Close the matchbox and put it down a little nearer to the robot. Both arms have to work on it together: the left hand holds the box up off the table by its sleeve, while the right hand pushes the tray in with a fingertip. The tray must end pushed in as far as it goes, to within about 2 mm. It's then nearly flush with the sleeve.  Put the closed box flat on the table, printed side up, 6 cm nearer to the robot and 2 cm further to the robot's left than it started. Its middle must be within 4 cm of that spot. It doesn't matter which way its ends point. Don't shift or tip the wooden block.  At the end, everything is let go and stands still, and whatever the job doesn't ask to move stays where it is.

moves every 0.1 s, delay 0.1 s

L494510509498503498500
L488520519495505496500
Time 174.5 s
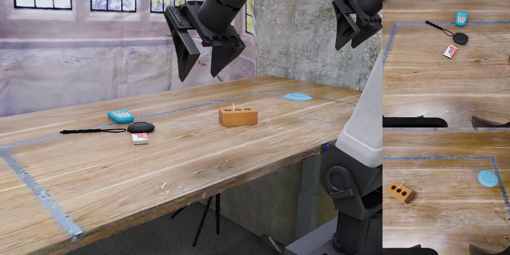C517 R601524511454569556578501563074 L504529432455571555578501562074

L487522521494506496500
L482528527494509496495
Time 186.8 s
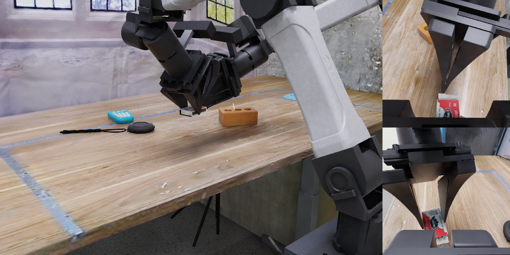C517 R506554469422539450445498584000 L502553460545572553578498438035

R487492473503496505500 L518493513506504494500
R488491470502494505500 L521492515507505494500
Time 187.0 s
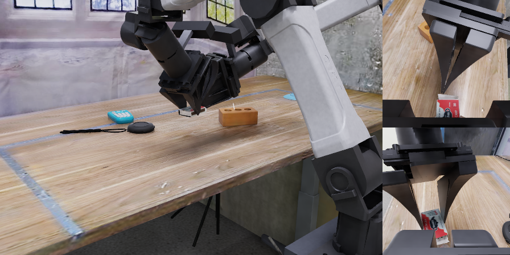C517 R505554468422539452446496584000 L501553460544572553578498438035

R488490466502493506500 L523491517508505493500
R488489464501492506500 L525490518509506492500
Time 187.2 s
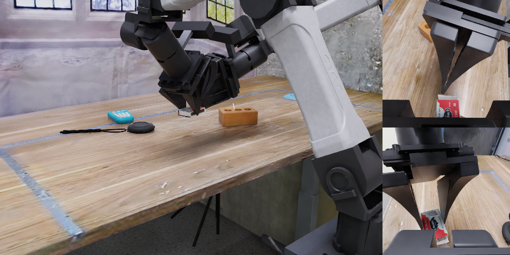C517 R505554468421540452446495584000 L501554460544572553579498438035

R488488462501491506500 L526489519509506492500
R488488461500491507500 L527489520509506492500
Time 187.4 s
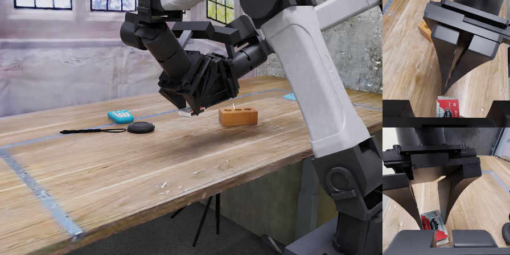C517 R504554468421540453447494584000 L501554460544572553579498438035

R489488463500491506500 L527489520509506492500
R490489465499491506500 L526489520510506492500
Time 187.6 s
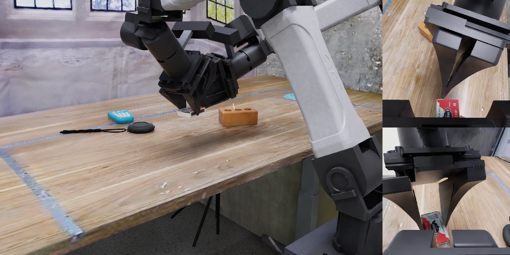C517 R504554467421540453446493584000 L501554460544572553579497438035

R491488465499491506500 L526489520510506492500
R491488465499491506500 L526489520509506492500
R491488465499491506500 L526489520510506492500
R491489465499491506500 L526489520510506492500
R491488465499491506500 L526489520510506492500
R491488465499491506500 L526489520509506492500
R491489465499491506500 L527489520509506492500
R491488465499491506500 L527489520510506492500
R491489465499491506500 L526489520510506492500
R491489465499491506500 L526489520509506492500
R491488465499491506500 L527489520510506492500
R500500500500500500500 L500500500500500500500
hold
R500500498
R500500497 L502499501
R501498510500502501500 L493506504500499499500
R502497523501504502500 L485513508500497499500
R504495537501507503500 L477517509500495498500
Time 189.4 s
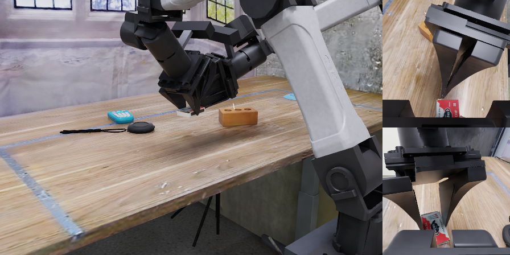C517 R504553467421539453447493584000 L501553460544572553579498438035

R507495547501509503500 L473524510500494497500
R506494547501509504500 L474529506498494496500
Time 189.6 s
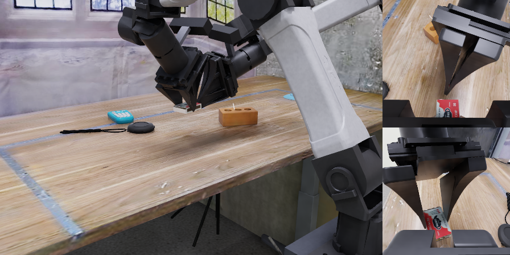C517 R504553470420539455448492585000 L498552462542572555579501439035

R507493549502509505500 L474532505498493495500
R507492547502509505500 L474531506498493496500
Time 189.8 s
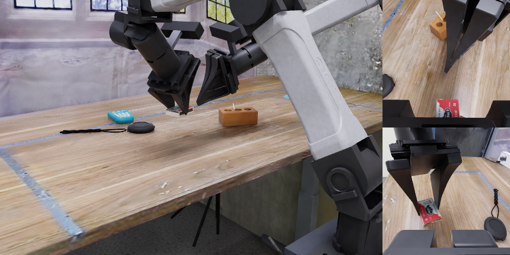C517 R505552478417537459453490588000 L494554462541572556581500441035

R506493539502507504500 L477527507499494496500
R508493540502507504500 L473530508499493496500
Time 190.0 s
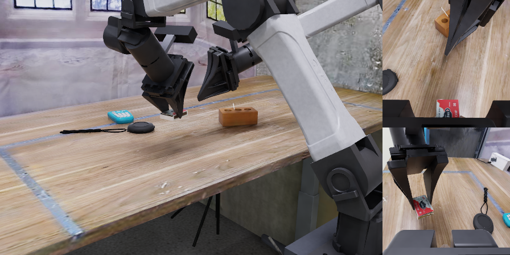C517 R505551484414536463456488589000 L491556462540572557582500443035

R509493541502508504500 L471533508499492496500
R508493537502507504500 L468538508499491496500
